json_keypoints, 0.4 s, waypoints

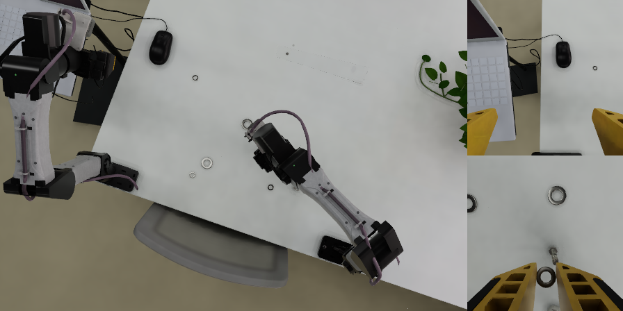R 215 -42 116, 18 30 -94, 86 -51 1, 18. L 273 443 315, 49 0 -87, 1 -100 0, 94. Camera 72 8 1246, 8 3 -100, 32 -95 0
{"right": {"points": [192.5, -78.2, 227.9, 198.4, -32.5, 115.6, 230.7, -51.7, 115.8]}, "left": {"points": [214.3, 443.0, 419.3, 273.7, 386.2, 314.9, 272.8, 500.2, 314.7]}}

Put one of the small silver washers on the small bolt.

{"right": {"points": [203.1, -82.4, 197.5, 215.8, -42.1, 84.7, 232.7, -52.8, 84.6]}, "left": {"points": [214.3, 443.0, 419.4, 273.7, 386.3, 315.0, 272.9, 500.2, 314.8]}}
